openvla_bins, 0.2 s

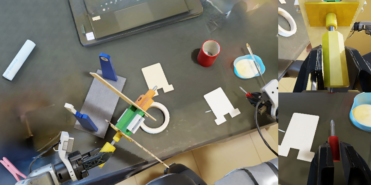R 343 14 959, -50 -33 80, 77 -59 24, 13. L -80 152 798, 90 -36 26, 31 9 -95, 26. Camera 979, 0 -30 -95

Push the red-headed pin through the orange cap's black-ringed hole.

127 128 128 128 128 128 0 128 128 128 128 128 128 0
